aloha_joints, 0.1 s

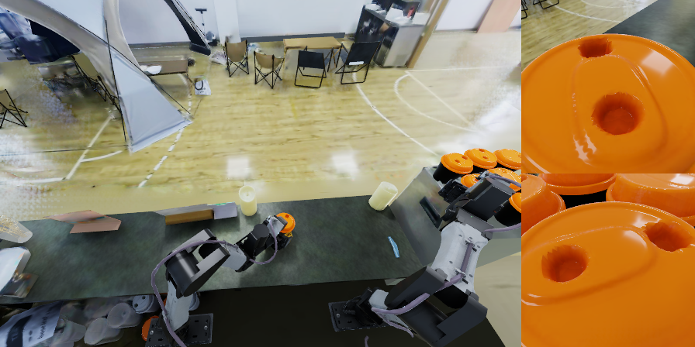R joints -52 74 66 -13 2 1, 257 -647 306, 55 -75 -36, -81 -59 0, 73. L joints -51 117 45 50 0 -1, 315 -75 46, 59 -72 -37, -77 -63 0, 67. Camera -61 28 850, 65 -3 -76, -7 -100 -2
[-0.888, 2.043, 0.794, 0.864, 0.000, -0.011, 0.72, -0.910, 1.294, 1.152, -0.230, 0.035, 0.011, 0.78]

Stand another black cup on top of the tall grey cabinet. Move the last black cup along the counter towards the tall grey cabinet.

[-0.889, 2.046, 0.793, 0.870, -0.001, -0.011, 1.00, -0.910, 1.294, 1.151, -0.230, 0.035, 0.011, 0.94]
